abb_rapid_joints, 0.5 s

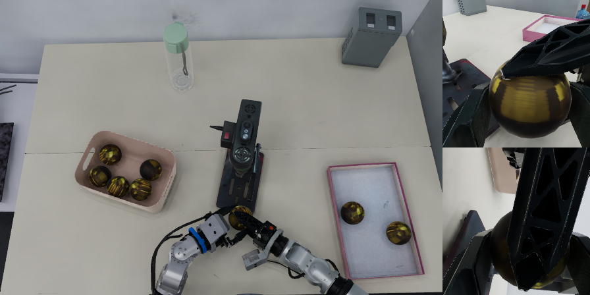R joints -22 -41 46 -14 -51 -6 -2, 283 14 93, 57 82 -12, 7 9 99, 56. L joints -8 19 -9 -27 -11 32 -36, 284 7 94, 55 -81 -18, -83 -56 1, 57. Camera 55 58 1079, 39 0 -92, 3 -100 1
T_ROB_R: MoveAbsJ [-22.4,-41.2,45.8,-14.0,-51.4,-5.6,-2.3], vmax, fine, tool0;
T_ROB_R: g_MoveTo 56.4;
T_ROB_L: MoveAbsJ [-7.6,19.5,-9.5,-27.0,-11.2,32.2,-36.1], vmax, fine, tool0;
T_ROB_L: g_MoveTo 56.6;

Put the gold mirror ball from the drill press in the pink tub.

T_ROB_R: g_MoveTo 80.9;
T_ROB_L: MoveAbsJ [-7.3,19.4,-9.5,-27.3,-11.1,32.2,-36.2], vmax, fine, tool0;
T_ROB_L: g_MoveTo 50.1;
